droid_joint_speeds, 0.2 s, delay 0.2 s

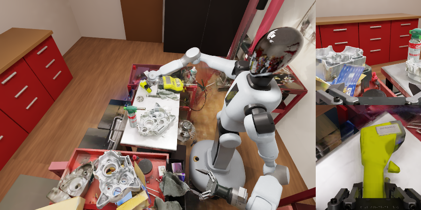R joints -161 -63 96 52 155 -13 63, 701 -388 36, 28 -42 -86, -69 -72 12, 34. L joints 102 -72 -106 -117 -25 31 79, 299 462 257, 89 -36 -27, -37 -93 -1, 102. Camera 435 730 1100, 9 -65 -75, -99 -14 0

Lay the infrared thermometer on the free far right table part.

[-0.04, -0.01, 0.00, -0.05, 0.00, 0.01, -0.02, 1.00, 0.00, 0.00, 0.00, 0.00, 0.00, 0.00, 0.00, 0.00]
